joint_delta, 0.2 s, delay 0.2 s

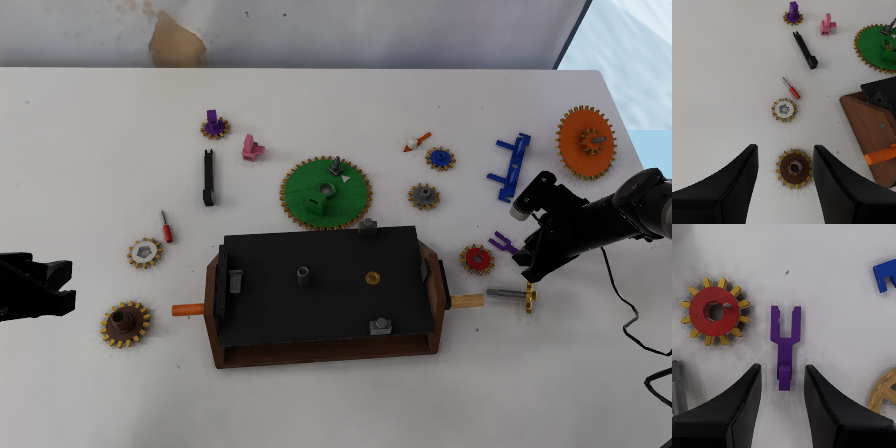R joints -11 109 -57 31 38 -85, 357 -315 26, 23 25 -94, 73 -68 -1, 31. L joints 30 53 -36 -38 51 60, 243 312 200, 65 -15 -75, -22 -98 0, 41. Camera 2 4 683, 52 -3 -85, -2 -100 2

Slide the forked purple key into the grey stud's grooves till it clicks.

R504500508499486497469 L500500500500500500501
